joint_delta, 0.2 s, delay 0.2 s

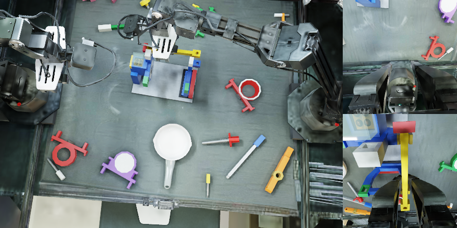R joints -16 36 -37 0 95 -9, 132 16 148, -2 -9 -100, 99 -10 -2, 10. L joints -3 -34 25 1 90 -3, -2 271 262, 0 -12 -99, -100 0 0, 32. Camera -272 -11 1031, 23 1 -97, 7 -100 0

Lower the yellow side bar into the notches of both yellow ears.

R498494531501478499490 L500500500500500500501
